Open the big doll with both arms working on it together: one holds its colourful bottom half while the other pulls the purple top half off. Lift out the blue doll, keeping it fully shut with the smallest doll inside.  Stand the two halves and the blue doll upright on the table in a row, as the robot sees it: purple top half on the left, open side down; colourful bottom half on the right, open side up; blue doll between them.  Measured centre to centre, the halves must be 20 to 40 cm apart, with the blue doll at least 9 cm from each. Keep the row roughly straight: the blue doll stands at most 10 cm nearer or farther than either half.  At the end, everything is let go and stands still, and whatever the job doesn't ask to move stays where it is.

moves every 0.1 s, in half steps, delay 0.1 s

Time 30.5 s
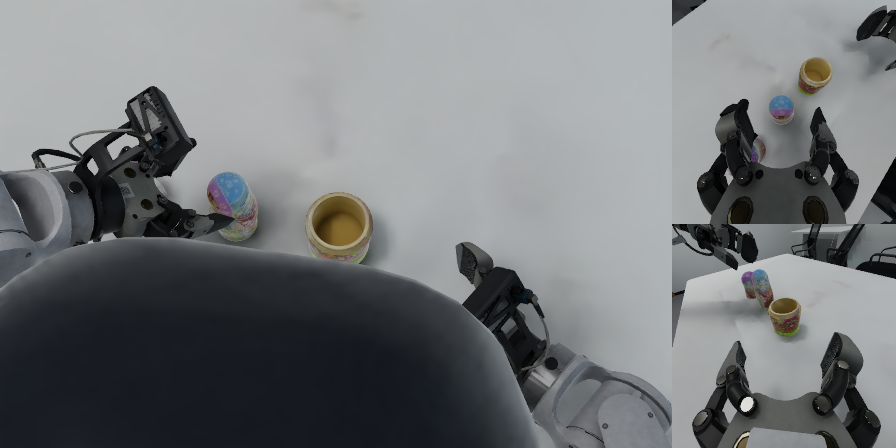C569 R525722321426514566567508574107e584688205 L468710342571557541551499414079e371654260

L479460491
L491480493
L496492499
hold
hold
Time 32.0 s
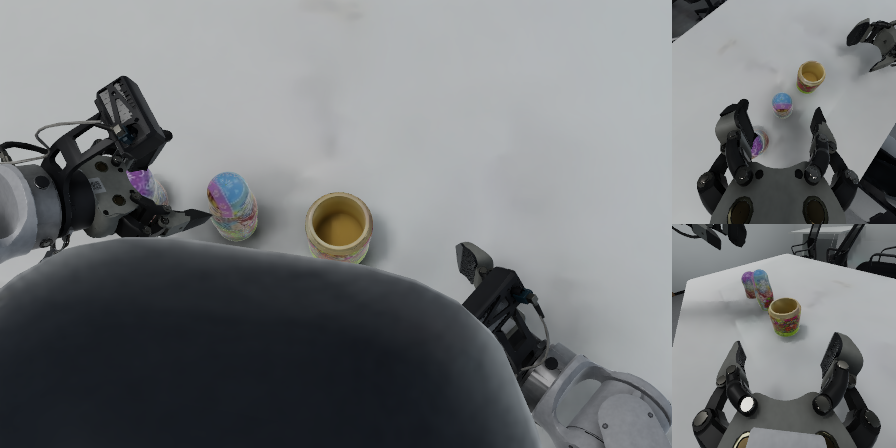C569 R525722321426514566567508574107e584688205 L465703340570557542551499414079e367647258

done
